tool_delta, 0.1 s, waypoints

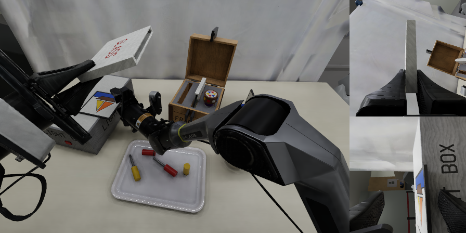R -176 368 412, -70 4 71, 2 100 -3, 71. L -126 142 219, 66 -20 72, 35 93 -7, 12. Camera 492, 1 73 68, 100 -1 0

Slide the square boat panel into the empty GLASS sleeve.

R493510500497499500460 L499500500500500501488
